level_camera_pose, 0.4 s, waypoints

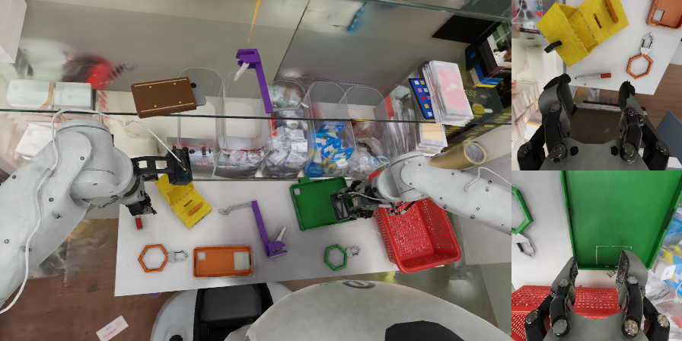R 454 805 229, -15 99 -4, -25 0 97, 56. L -86 697 193, 27 96 7, 23 1 -97, 62. Camera 855, 20 91 36, 98 -22 0
R613701307485599496475500597056 L478674298527596507523501403062

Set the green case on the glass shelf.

R615700300459591490476500597046 L490676297513599511498512401062
